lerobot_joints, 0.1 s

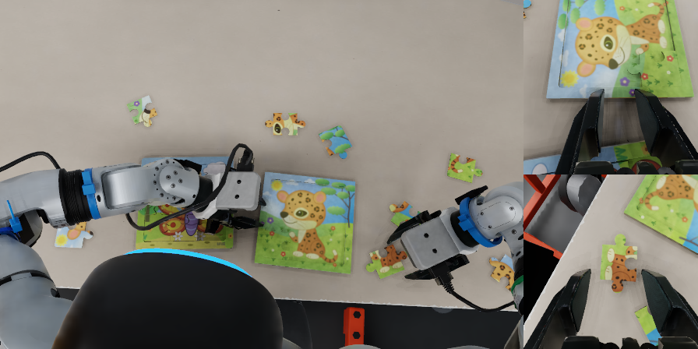R joints -50 -81 70 27 32 -50 84, 178 -234 27, -31 50 -81, 85 53 0, 50. L joints -56 52 -68 -19 -46 30 -24, 216 -17 15, 1 -74 -67, -100 -3 1, 29. Camera 64 -44 672, 31 4 -95, 14 -99 0
{"right_j1.pos": -50.1, "right_j2.pos": -80.6, "right_j3.pos": 70.1, "right_j4.pos": 27.5, "right_j5.pos": 32.4, "right_j6.pos": -50.4, "right_j7.pos": 84.2, "right_grip.pos": 61, "left_j1.pos": -55.6, "left_j2.pos": 52.0, "left_j3.pos": -68.5, "left_j4.pos": -18.9, "left_j5.pos": -46.2, "left_j6.pos": 30.0, "left_j7.pos": -23.8, "left_grip.pos": 35}

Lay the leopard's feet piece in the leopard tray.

{"right_j1.pos": -50.0, "right_j2.pos": -80.8, "right_j3.pos": 70.2, "right_j4.pos": 27.0, "right_j5.pos": 31.8, "right_j6.pos": -49.4, "right_j7.pos": 83.2, "right_grip.pos": 60, "left_j1.pos": -55.2, "left_j2.pos": 51.9, "left_j3.pos": -69.4, "left_j4.pos": -18.5, "left_j5.pos": -46.3, "left_j6.pos": 31.4, "left_j7.pos": -23.7, "left_grip.pos": 37}
